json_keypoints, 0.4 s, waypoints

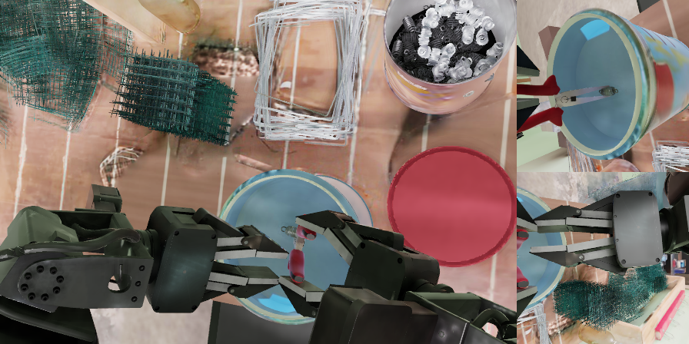R 225 -78 273, 13 83 -54, 99 -15 0, 53. L 208 -40 263, -4 -66 -75, 97 -19 13, 22. Camera 296 -152 703, 0 29 -96, 13 -95 -29
{"right": {"points": [208.9, -177.4, 337.9, 188.4, -72.2, 272.7, 260.6, -83.4, 272.8]}, "left": {"points": [211.8, 40.2, 353.0, 228.1, -43.6, 266.1, 187.1, -35.4, 260.8]}}

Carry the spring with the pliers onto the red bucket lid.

{"right": {"points": [208.4, -176.6, 338.0, 192.1, -72.0, 272.7, 256.2, -82.3, 272.4]}, "left": {"points": [216.1, 69.7, 375.7, 233.6, -13.6, 288.4, 191.7, -5.5, 282.9]}}
